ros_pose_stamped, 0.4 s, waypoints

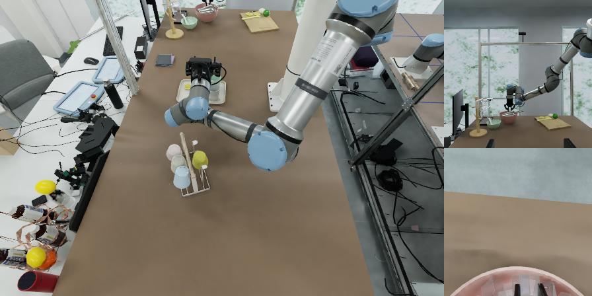R 583 -1048 96, 2 -21 -98, -100 -8 -1, 23. L 487 243 433, -1 -100 0, -100 1 0, 83. Camera 387 1109 1013, 2 -57 -82, -100 -4 1
right_pose: {position: {x: 0.5832, y: -1.0480, z: 0.0961}, orientation: {x: 0.729, y: -0.676, z: 0.080, w: 0.069}}
right_gripper: {position: 0.0228}
left_pose: {position: {x: 0.4872, y: 0.2435, z: 0.4333}, orientation: {x: 0.496, y: -0.504, z: 0.497, w: 0.503}}
left_gripper: {position: 0.0825}

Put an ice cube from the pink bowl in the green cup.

right_pose: {position: {x: 0.5825, y: -1.0456, z: 0.1043}, orientation: {x: 0.729, y: -0.677, z: 0.080, w: 0.069}}
right_gripper: {position: 0.0000}
left_pose: {position: {x: 0.4871, y: 0.2434, z: 0.4335}, orientation: {x: 0.496, y: -0.505, z: 0.497, w: 0.503}}
left_gripper: {position: 0.0823}
